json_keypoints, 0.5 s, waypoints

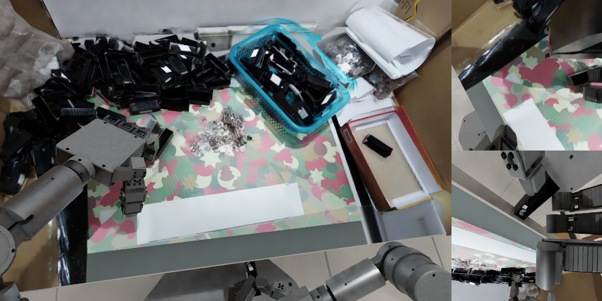R 207 -32 -10, 60 19 -77, 10 -98 -16, 17, tips -60 -76 128, -63 -103 127, -35 -108 115, -6 -90 64. L 437 205 82, -51 3 -86, 86 1 -51, 124, tips -62 50 146, -93 189 127, -72 217 120, -11 105 34. Camera 276 105 655, 34 -17 -92, -12 -98 13
{"right": {"points": [134.5, -54.7, 83.2, 205.0, -13.9, -6.8, 208.8, -50.1, -12.7], "thumb": [-59.6, -76.3, 128.1], "index": [-63.4, -102.9, 126.9], "middle": [-34.8, -107.8, 115.5], "ring": [-5.6, -90.3, 64.5]}, "left": {"points": [498.0, 201.5, 184.7, 498.3, 205.2, 44.9, 375.0, 204.3, 118.3], "thumb": [-62.1, 50.5, 146.0], "index": [-92.7, 188.7, 127.1], "middle": [-72.3, 216.9, 120.5], "ring": [-10.6, 104.8, 33.6]}}

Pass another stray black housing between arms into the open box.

{"right": {"points": [134.6, -54.7, 83.3, 205.0, -14.3, -6.9, 208.7, -49.8, -12.6], "thumb": [-59.0, -75.9, 128.3], "index": [-63.1, -102.3, 126.4], "middle": [-34.6, -107.3, 115.0], "ring": [-5.6, -90.1, 63.9]}, "left": {"points": [495.5, 203.0, 184.1, 494.9, 207.6, 44.3, 372.0, 210.3, 118.7], "thumb": [-61.8, 50.4, 146.0], "middle": [-72.0, 216.4, 120.7], "ring": [-10.8, 104.8, 33.1]}}
